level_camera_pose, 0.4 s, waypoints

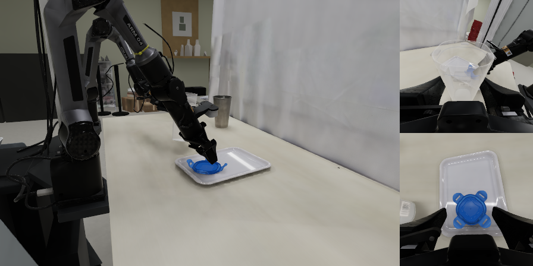R 13 260 670, 41 86 31, 44 11 -89, 98. L -64 181 852, 73 32 -61, -57 -22 -79, 69. Camera 323, 0 29 96, 100 0 0
R503565417541586531544511411098 L484545463573532439443478421069

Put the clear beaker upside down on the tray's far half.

R506553417560566546534531411099 L490534467581516443458448425063
